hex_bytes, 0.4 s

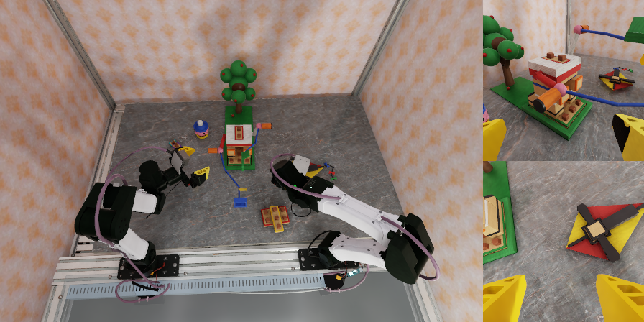R 169 825 442, 3 71 71, 95 20 -25, 62. L -149 809 494, 80 5 60, 61 -1 -80, 92. Camera 956, 0 85 52, 100 0 0

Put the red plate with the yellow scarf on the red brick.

5CE76F6938D974661F5807FC7FD80280D80980500B
